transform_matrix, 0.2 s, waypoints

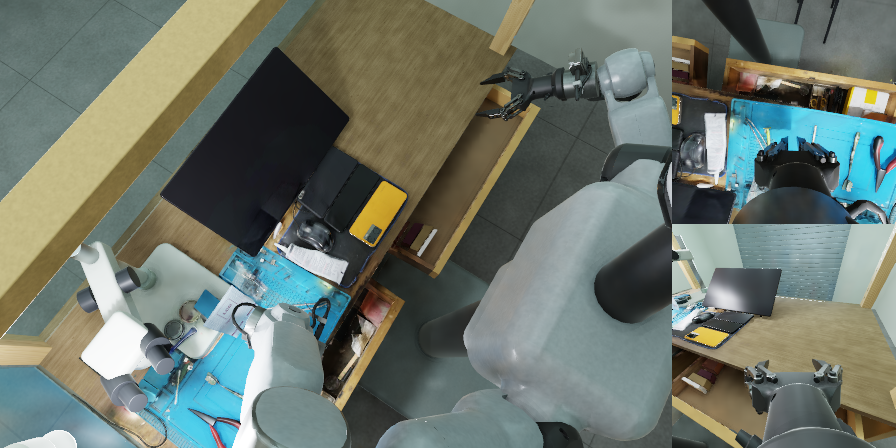R 292 -453 85, 75 31 -58, 37 -93 -1, 89. L 352 281 48, 2 0 -100, -19 98 0, 19. Camera 248 258 1059, 16 -24 -96, -83 -55 0
right matrix: 0.546 0.368 0.753 0.292 0.204 -0.930 0.306 -0.453 0.813 -0.014 -0.582 0.085; gripper: 0.089
left matrix: -0.982 -0.188 0.018 0.352 -0.188 0.982 0.000 0.281 -0.018 -0.003 -1.000 0.048; gripper: 0.019

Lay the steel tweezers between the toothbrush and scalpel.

left matrix: -0.973 -0.230 0.024 0.358 -0.230 0.973 0.008 0.253 -0.025 0.003 -1.000 0.056; gripper: 0.020
